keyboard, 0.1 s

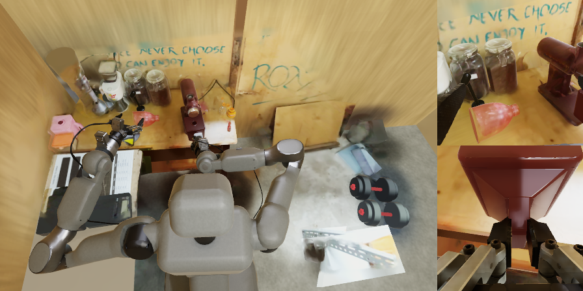R -101 1152 702, -18 64 74, 97 0 24, 16. L -381 922 689, 22 28 93, 97 0 -23, 100. Camera 1235, 1 87 50, 100 -1 0

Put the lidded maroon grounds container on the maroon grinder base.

R> a1 w8 x16
